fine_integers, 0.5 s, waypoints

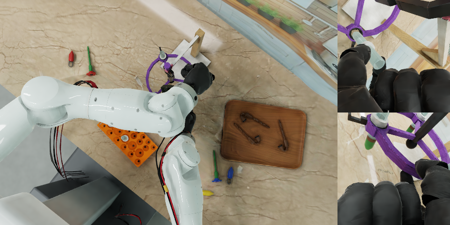R 509 -56 106, 70 71 -1, -4 6 100, 12, tips -22 -121 185, -6 -145 193, -24 -119 109, -11 -114 98, 0 -120 88. L 584 -62 193, 6 22 -97, 100 0 7, 13, tips -34 141 198, -28 154 190, -32 128 106, -16 126 95, -5 130 83. Camera 352 -123 1292, 9 6 -99, 61 -79 0
50931,-5641,10555,6679,17810,17085,1184,-2207,-12075,18541,-641,-14456,19298,-2407,-11907,10852,-1123,-11360,9843,-3,-12028,8833,58364,-6175,19338,-21215,-21405,-3102,1314,-3393,14086,19802,-2770,15421,19012,-3211,12808,10559,-1580,12605,9502,-525,13032,8310

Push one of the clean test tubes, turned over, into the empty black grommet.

50908,-5682,10487,6664,17811,17070,0,-2211,-12069,18546,-647,-14475,19312,-2407,-11907,10852,-1123,-11361,9843,-3,-12029,8833,58438,-6261,17993,-21209,-21429,-3139,0,-3421,14069,19810,-2788,15454,19030,-3212,12809,10558,-1580,12605,9502,-525,13033,8310
